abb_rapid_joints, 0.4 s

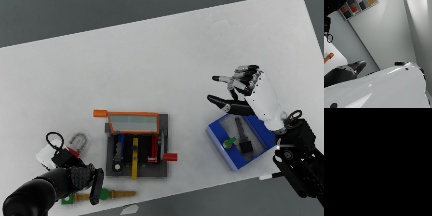R joints 6 -30 77 104 -100 -22 27, 395 -151 449, 36 93 3, 39 -18 90, 50, tips -18 110 203, -17 182 218, -32 110 174, -53 115 167, -72 125 156. L joints -83 7 54 -72 4 30 38, 402 254 31, -4 -26 -96, 79 58 -19, 60, tips 29 102 189, 31 195 198, 39 126 148, 60 131 142, 81 134 135. Camera 170 16 1276, 25 -6 -97, -24 -97 0
T_ROB_R: MoveAbsJ [6.5,-30.1,77.3,104.4,-100.3,-22.4,26.7], vmax, fine, tool0;
T_ROB_R: g_MoveTo 50.3;
T_ROB_R: Set_thumb [-18.0,110.2,203.2];
T_ROB_R: Set_index [-17.2,181.7,218.3];
T_ROB_R: Set_middle [-31.6,109.6,174.0];
T_ROB_R: Set_ring [-52.8,115.0,166.8];
T_ROB_R: Set_little [-72.0,124.9,156.4];
T_ROB_L: MoveAbsJ [-82.8,6.6,53.8,-71.8,4.2,30.2,37.7], vmax, fine, tool0;
T_ROB_L: g_MoveTo 59.9;
T_ROB_L: Set_thumb [28.9,101.7,189.4];
T_ROB_L: Set_index [30.8,194.7,198.1];
T_ROB_L: Set_middle [38.6,125.9,148.2];
T_ROB_L: Set_ring [60.3,130.7,141.9];
T_ROB_L: Set_little [81.5,134.4,135.2];

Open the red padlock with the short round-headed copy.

T_ROB_R: g_MoveTo 56.3;
T_ROB_R: Set_thumb [-18.1,110.7,203.0];
T_ROB_R: Set_index [-17.2,181.6,218.4];
T_ROB_L: MoveAbsJ [-82.1,6.1,53.5,-70.9,4.3,30.3,37.8], vmax, fine, tool0;
T_ROB_L: g_MoveTo 14.2;
T_ROB_L: Set_thumb [28.8,101.2,189.3];
T_ROB_L: Set_index [30.8,195.0,198.0];
